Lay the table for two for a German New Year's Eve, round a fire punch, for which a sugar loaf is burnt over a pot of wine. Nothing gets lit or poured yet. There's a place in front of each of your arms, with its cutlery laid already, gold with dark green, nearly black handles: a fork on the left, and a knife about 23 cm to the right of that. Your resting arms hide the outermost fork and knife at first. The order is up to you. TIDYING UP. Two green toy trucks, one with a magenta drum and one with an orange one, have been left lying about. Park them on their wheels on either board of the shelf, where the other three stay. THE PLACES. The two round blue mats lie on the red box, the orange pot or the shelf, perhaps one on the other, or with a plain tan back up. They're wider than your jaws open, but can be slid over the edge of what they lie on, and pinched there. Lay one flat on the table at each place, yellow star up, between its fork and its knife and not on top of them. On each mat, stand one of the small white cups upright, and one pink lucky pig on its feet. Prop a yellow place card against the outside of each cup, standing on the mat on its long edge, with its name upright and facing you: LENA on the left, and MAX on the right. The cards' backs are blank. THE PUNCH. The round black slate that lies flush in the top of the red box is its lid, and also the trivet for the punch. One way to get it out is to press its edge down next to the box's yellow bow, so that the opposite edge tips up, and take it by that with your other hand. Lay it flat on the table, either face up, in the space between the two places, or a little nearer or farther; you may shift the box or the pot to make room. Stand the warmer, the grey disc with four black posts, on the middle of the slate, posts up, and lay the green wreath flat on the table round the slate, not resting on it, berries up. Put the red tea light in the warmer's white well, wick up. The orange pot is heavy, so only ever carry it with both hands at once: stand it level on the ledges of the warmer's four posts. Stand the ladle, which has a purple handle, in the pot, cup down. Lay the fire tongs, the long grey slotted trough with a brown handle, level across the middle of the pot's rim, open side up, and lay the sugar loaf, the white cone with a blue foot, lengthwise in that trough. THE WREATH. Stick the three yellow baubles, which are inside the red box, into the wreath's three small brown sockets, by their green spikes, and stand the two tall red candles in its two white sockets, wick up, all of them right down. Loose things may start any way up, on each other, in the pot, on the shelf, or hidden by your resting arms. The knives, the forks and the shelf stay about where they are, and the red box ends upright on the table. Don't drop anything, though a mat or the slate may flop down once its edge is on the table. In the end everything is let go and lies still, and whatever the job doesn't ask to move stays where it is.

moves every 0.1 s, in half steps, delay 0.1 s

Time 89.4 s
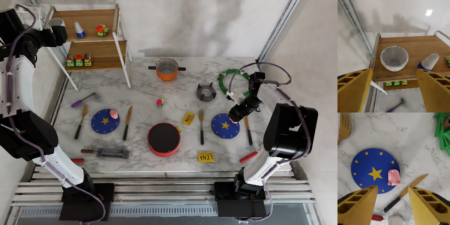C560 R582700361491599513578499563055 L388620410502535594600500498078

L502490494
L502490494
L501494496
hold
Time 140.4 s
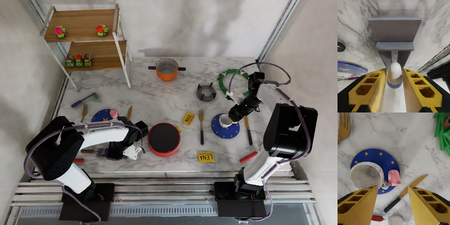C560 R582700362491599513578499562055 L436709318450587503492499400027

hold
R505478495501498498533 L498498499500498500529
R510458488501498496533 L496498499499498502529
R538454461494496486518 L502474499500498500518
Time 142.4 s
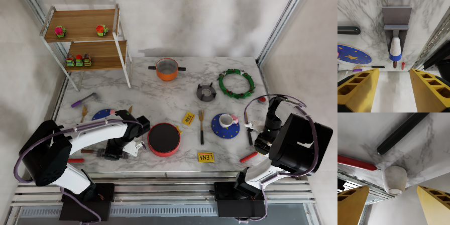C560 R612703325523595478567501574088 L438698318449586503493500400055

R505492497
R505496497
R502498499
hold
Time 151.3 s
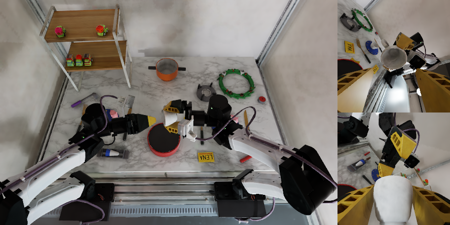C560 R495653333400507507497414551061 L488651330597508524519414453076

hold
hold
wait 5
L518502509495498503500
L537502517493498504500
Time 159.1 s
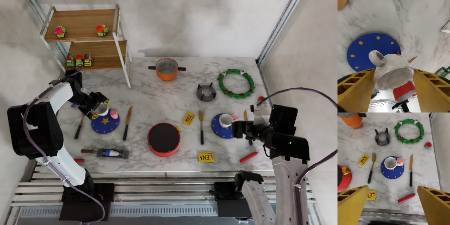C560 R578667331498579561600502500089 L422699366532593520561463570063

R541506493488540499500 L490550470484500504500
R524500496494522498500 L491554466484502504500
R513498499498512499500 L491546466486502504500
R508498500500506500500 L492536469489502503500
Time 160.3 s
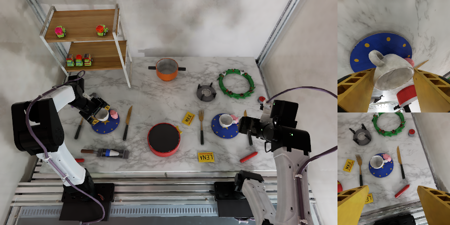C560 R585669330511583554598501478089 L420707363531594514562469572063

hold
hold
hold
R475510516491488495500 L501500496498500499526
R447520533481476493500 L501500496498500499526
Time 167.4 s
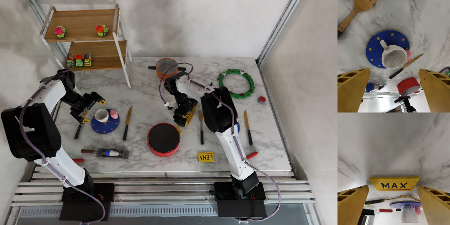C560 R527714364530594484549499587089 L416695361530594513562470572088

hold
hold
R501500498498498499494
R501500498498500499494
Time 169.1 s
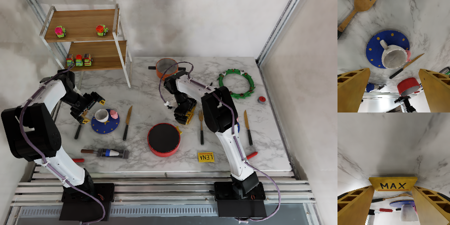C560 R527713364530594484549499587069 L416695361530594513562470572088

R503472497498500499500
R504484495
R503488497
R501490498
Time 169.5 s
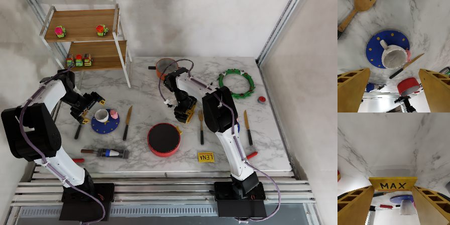C560 R527710364531594483549500587069 L416695361530594513562470572088

R501490498
R500490500
R500490500
R500490500
R500492500
R500494500
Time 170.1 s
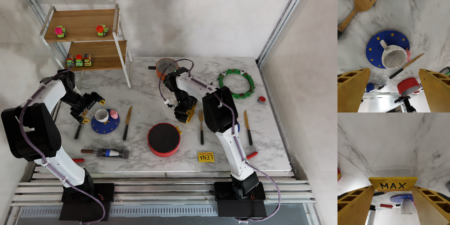C560 R527708364531594483549500587069 L416695361530594513562470572088

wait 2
R501504498
R501504498
R502504499
R502504499
R501504498
R501504498
hold
R502504499
R502498501507504504500
R503492503513510506500
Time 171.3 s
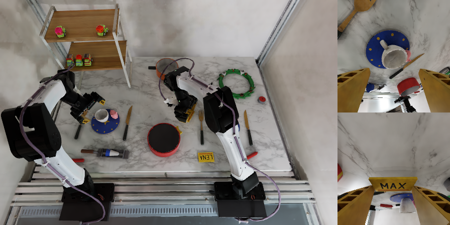C560 R527708364531594483549500587069 L416695361530594513562470572088

R510486507518514509500
R509482519524516511500
R509486521524516511500
R505492518522516510500
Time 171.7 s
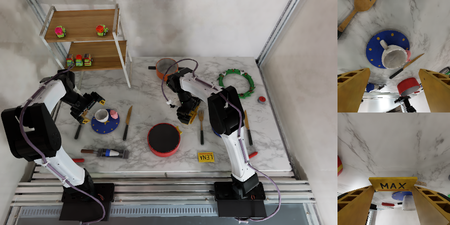C560 R530706361529594485551498586069 L416695361530594513562470572088

R502496515522516510500
R501496511521514512500
R502490513525516513500
R504486516529518516500
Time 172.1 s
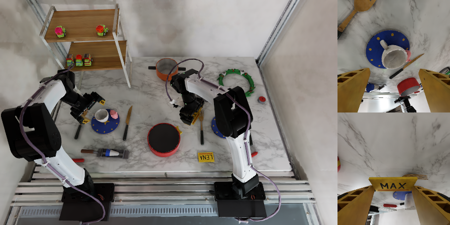C560 R533704359526596488556495583069 L416695361530594513562470572088

R504484516534524520500
R502484513535526522500
R511482513541532524500
R516480517547534526500
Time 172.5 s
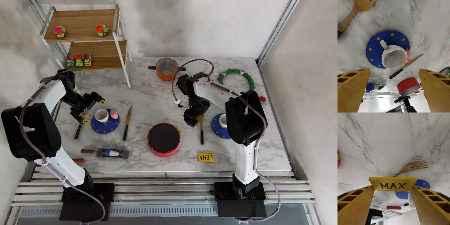C560 R537701355520598496563490577069 L416695361530594513562470572088

R522480519551538527500
R524478524553540527500
R521480527553538527500
R519482528551536527500
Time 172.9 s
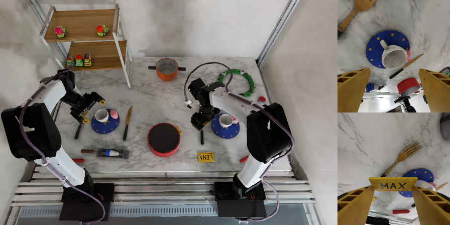C560 R544698351512599510575484564069 L416695361530594513562470572088

R516486532547532524500
R513486533545530523500
R511486534543528523500
R512486532542528522500
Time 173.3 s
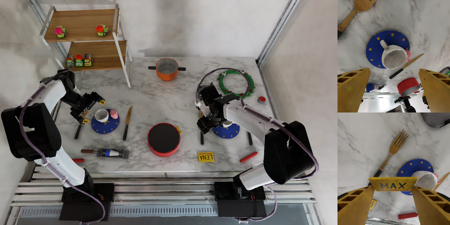C560 R550698347506597523584482551069 L416695361530594513562470572088

R511484534542526520500
R510484536540524520500
R510484536540524520500
R510484536538524519500
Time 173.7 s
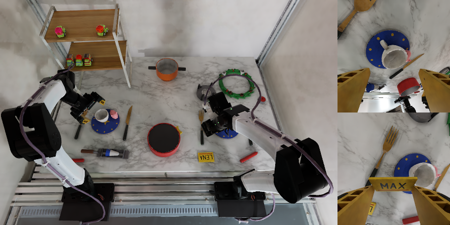C560 R554698345503594534590483540069 L416695361530594513562470572088

R510484536539522517500
R510482538539520517500
R510482538539520517500
R512480537539522517500
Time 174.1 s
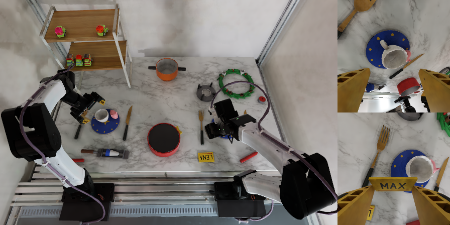C560 R557699343501591542594484531069 L416695361530594513562470572088

R510480536539520517500
R512478537539520517500
R512478537539520517500
R512478537541520518500
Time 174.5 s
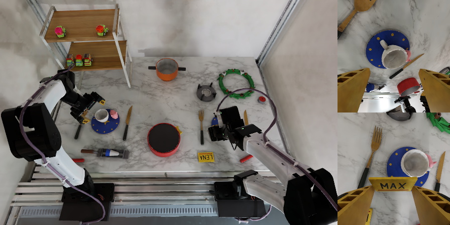C560 R561700341501587550597487522069 L416695361530594513562470572088

R513478535541520518500
R515476535543520518500
R517474536544522521500
R517476534546522521500
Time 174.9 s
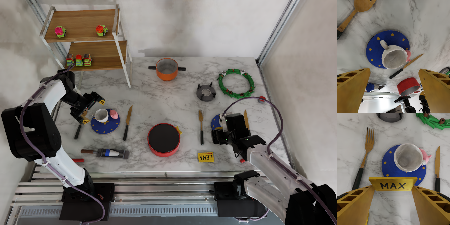C560 R564702339501582558599490513069 L416695361530594513562470572088

R517476534546520521500
R517476534546518521500
R512476539543516518500
R507476541539512515500
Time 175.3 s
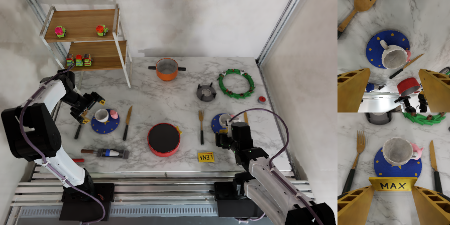C560 R569705337502575566600495503069 L416695361530594513562470572088

R499476548534508512500
R498476549532506511500
R496474551531504509500
R496480549527504508500
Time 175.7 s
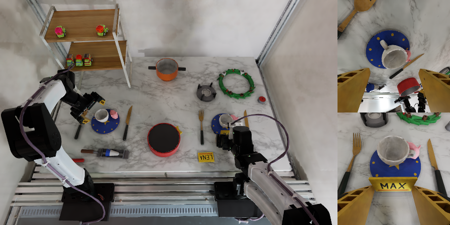C560 R570708338503571570600497499069 L416695361530594513562470572088

R495480546525504507500
R495482546525504507500
R496474543525504507500
R497472539523504507500
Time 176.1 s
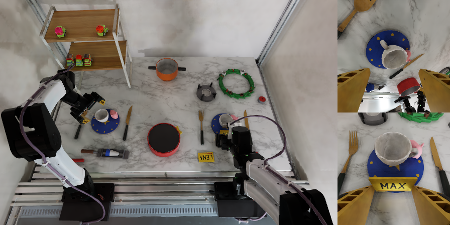C560 R570711340502570571600497499069 L416695361530594513562470572088

R498472530521504506500
R499476527519504507500
R498474529519504507500
R497476526517502507500
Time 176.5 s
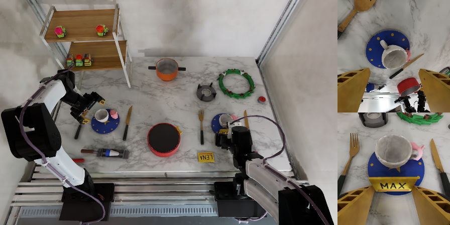C560 R570711340502569572600498499069 L416695361530594513562470572088

R496472528517502505500
R497474526517502505500
R498476522516502502500
R499478518512500501500
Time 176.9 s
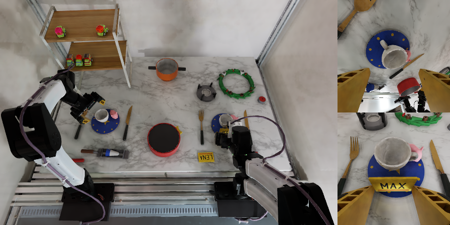C560 R570710342502567574600500498069 L416695361530594513562470572088

R498484514508500500500
R498490508
R498492506
R499496504
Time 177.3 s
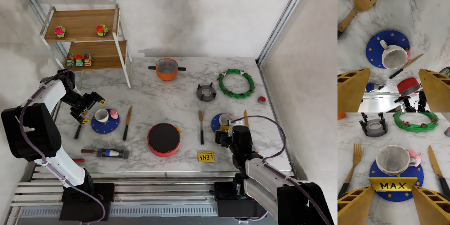C560 R569708343502564577600501497069 L416695361530594513562470572088

hold
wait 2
R500502506502500501500
R501508511504500499500
R499512510
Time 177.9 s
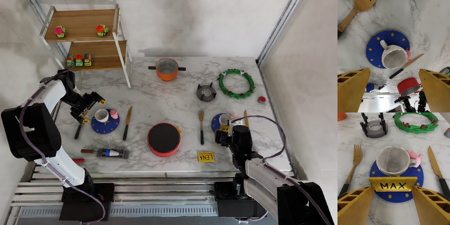C560 R569708344501564577600501497069 L416695361530594513562470572088

R500516506
R502510501
hold
hold
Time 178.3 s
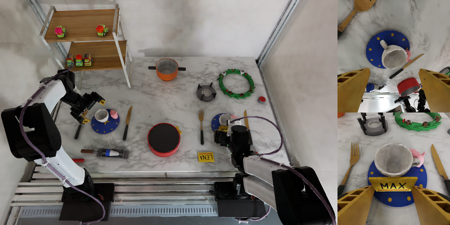C560 R569710345501564577600501498069 L416695361530594513562470572088

R502504494
R502506492
R502506492
R501504496
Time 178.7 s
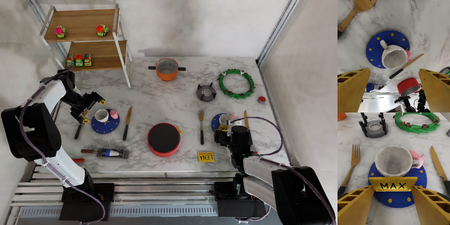C560 R569710345501563578600501498069 L416695361530594513562470572088

hold
hold
hold
hold
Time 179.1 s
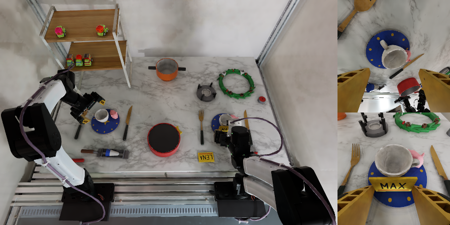C560 R569710345501562578600501498069 L416695361530594513562470572088

hold
R502502499498500499521
R502502499496500499521
R502496494498500499514
R501492490
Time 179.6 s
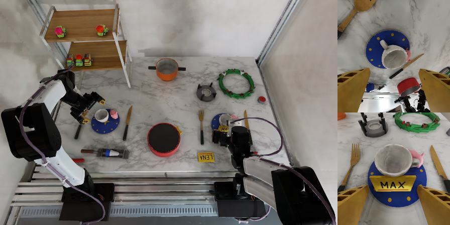C560 R569710345501562578600501497089 L416695361530594513562470572088

R501492488
R501502484492500498500
R502512480488500499500
R502514478488500499500
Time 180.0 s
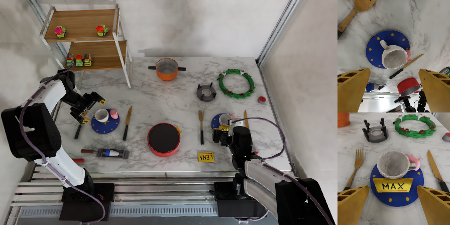C560 R569707345501560580600502497089 L416695361530594513562470572088

R502510480490502497500
R499508481491500495500
R501510482490502497500
R504510480490502499500
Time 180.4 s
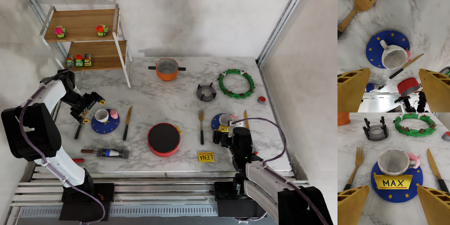C560 R569707343501561580600501498089 L416695361530594513562470572088

R505508481490504499500
R504506480492502500500
R504506480490502499500
R504506480490502499500
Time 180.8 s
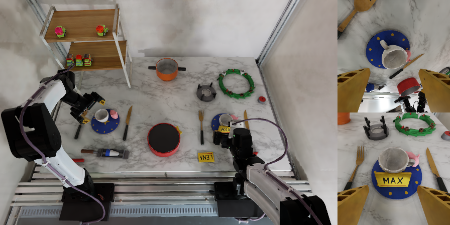C560 R569706342501561579600501498089 L416695361530594513562470572088

R503498482490502499500
R502486486492502500500
R500484479490498497500
R497482472489496495500
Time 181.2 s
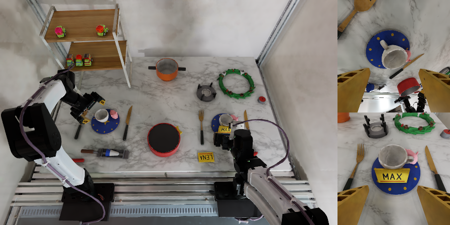C560 R570706340501562578600501498089 L416695361530594513562470572088

R487484459480480484500
R479488448470466475500
R468492443459442461500
R460500437448422450500
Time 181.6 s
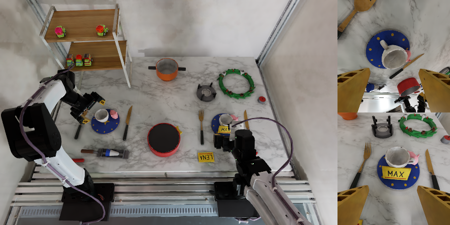C560 R568701336498565576600494507089 L416695361530594513562470572088

R449504431444404449500
R444508428440394448500
R443504423442390454500
R441498423445386459500
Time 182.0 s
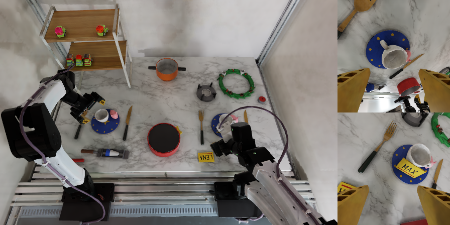C560 R560700329488585552579476557089 L416695361530594513562470572088

R443492423449384467500
R445488422449382473500
R447492425450388479500
R448496427452394484500
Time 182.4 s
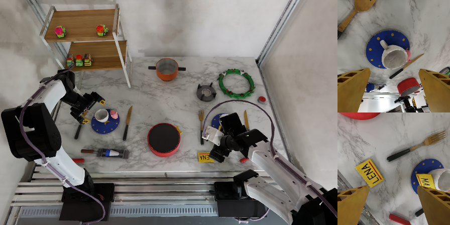C560 R552699324483595527538481590089 L416695361530594513562470572088

R462512437461424491500
R478524446470452496500
R491516458478476498500
R497508466482486499500
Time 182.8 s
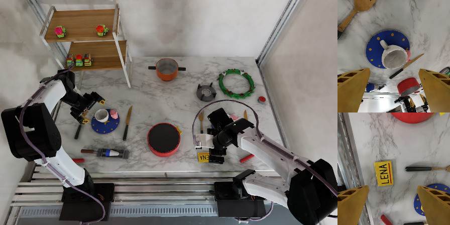C560 R546702319482598508503493600089 L416695361530594513562470572088

R499504468485492500500
R500502471485494500500
R500502471485496500500
R500502471485496500500
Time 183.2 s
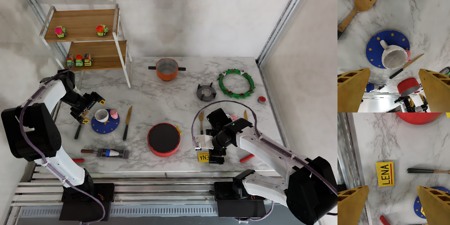C560 R545702319482598506499494600089 L416695361530594513562470572088

R502502471486498498500
R503502476488498499500
R505500483490500497500
R505498489
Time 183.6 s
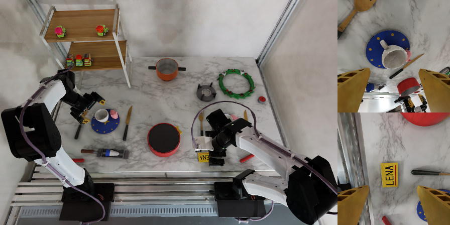C560 R545703316482598501498498600089 L416695361530594513562470572088

R503498497
hold
R499496504
R498496506
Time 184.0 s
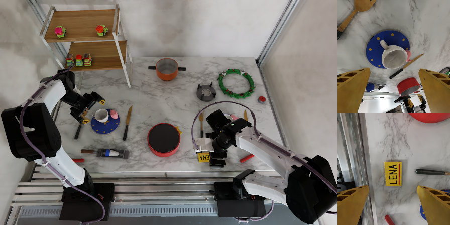C560 R546703315483599499498501600089 L416695361530594513562470572088

R498496506
R498496506
R498496506
R498498506
R499498504
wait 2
R497516503502498501494
R493534502502498501494
